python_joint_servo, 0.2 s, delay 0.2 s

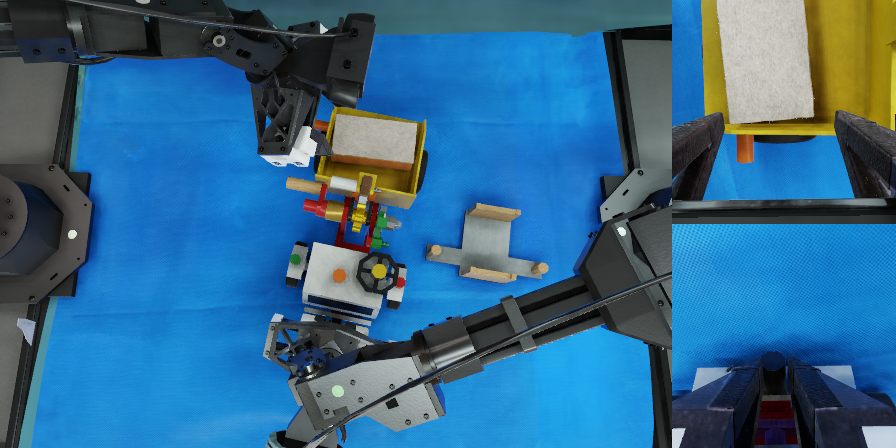R joints 21 42 -24 -14 81 -53, -135 15 26, 27 -6 -96, 21 98 0, 12. L joints 19 6 16 -20 42 43, 108 18 141, -6 -52 -85, -98 20 -5, 62. Camera -136 20 657, 23 -1 -97, 1 -100 1
right.servo_j([0.369, 0.739, -0.425, -0.240, 1.406, -0.928])
right.gripper.move(0.012)
left.servo_j([0.331, 0.101, 0.277, -0.348, 0.726, 0.750])
left.gripper.move(0.062)

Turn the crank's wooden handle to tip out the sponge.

right.gripper.move(0.000)
left.servo_j([0.253, -0.111, 0.416, -0.251, 0.749, 0.606])
left.gripper.move(0.063)
